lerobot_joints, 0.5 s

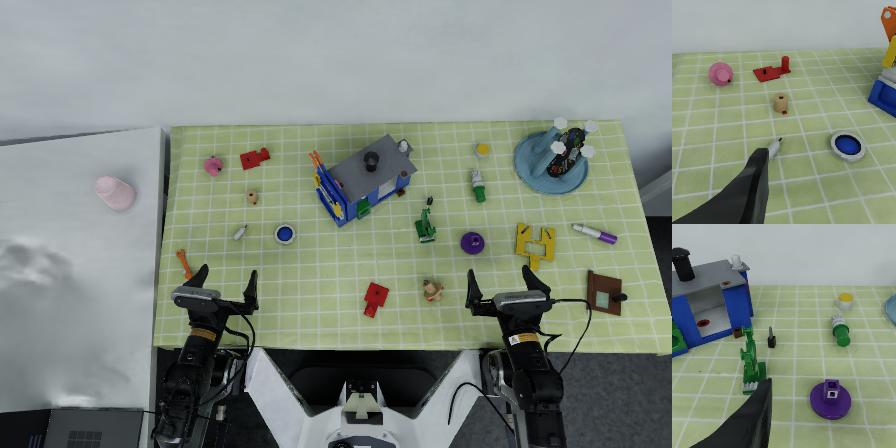R joints 2 3 -2 12 23 -10, 175 -278 167, 94 8 -34, 7 -100 -3, 100. L joints -8 7 -4 -2 20 -2, 182 267 169, 92 -15 -35, -15 -99 4, 100. Camera -4 -1 999, 33 5 -94, 0 -100 -6
{"right_j1.pos": 1.6, "right_j2.pos": 2.7, "right_j3.pos": -2.1, "right_j4.pos": 11.6, "right_j5.pos": 22.8, "right_j6.pos": -9.8, "right_grip.pos": 100, "left_j1.pos": -8.1, "left_j2.pos": 7.3, "left_j3.pos": -4.0, "left_j4.pos": -2.2, "left_j5.pos": 19.7, "left_j6.pos": -1.8, "left_grip.pos": 100}

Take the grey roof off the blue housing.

{"right_j1.pos": 14.5, "right_j2.pos": 19.4, "right_j3.pos": -12.0, "right_j4.pos": 15.0, "right_j5.pos": 17.5, "right_j6.pos": -17.3, "right_grip.pos": 100, "left_j1.pos": -21.1, "left_j2.pos": 27.6, "left_j3.pos": -18.9, "left_j4.pos": -7.7, "left_j5.pos": 17.3, "left_j6.pos": -1.3, "left_grip.pos": 100}
